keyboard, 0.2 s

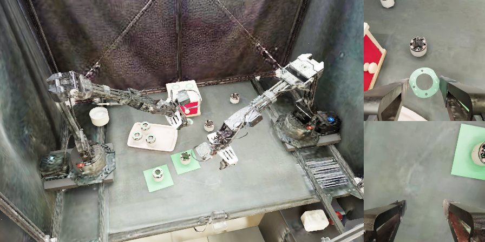R 142 943 609, -16 98 -8, -48 -1 88, 52. L 23 914 804, 65 71 26, 37 0 -93, 41. Camera 1040, 0 75 66, 100 0 0

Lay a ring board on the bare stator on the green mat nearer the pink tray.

L> a3 f6 s28 e4 x12
